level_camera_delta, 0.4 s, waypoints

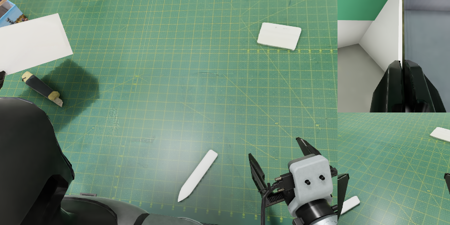R 95 527 154, -29 28 91, 96 7 29, 82. L -437 471 330, 54 -6 84, -67 58 47, 2. Camera 694, -16 90 41, 98 17 0

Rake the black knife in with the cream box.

L560486524455494406498
